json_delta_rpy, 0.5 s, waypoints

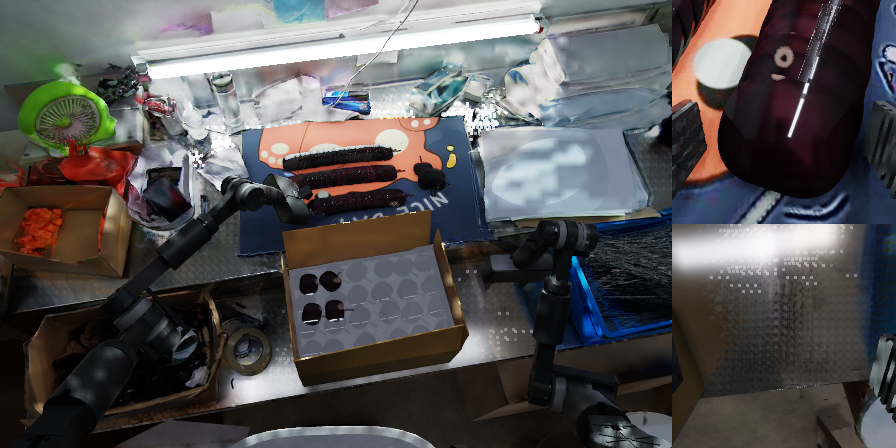R 476 -436 173, 0 0 -100, -1 -100 0, 80. L 722 47 170, 24 -62 -74, -90 -43 7, 68. Camera 53 -19 1314, 47 0 -88, -2 -100 -2

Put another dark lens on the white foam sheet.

{"right": {"rotation": {"roll": 0.0, "pitch": 0.1, "yaw": 0.0}}, "left": {"position": {"x": 0.1, "y": 0.0, "z": -3.0}, "rotation": {"roll": 0.0, "pitch": -0.1, "yaw": 0.0}, "grip": 0.76}}
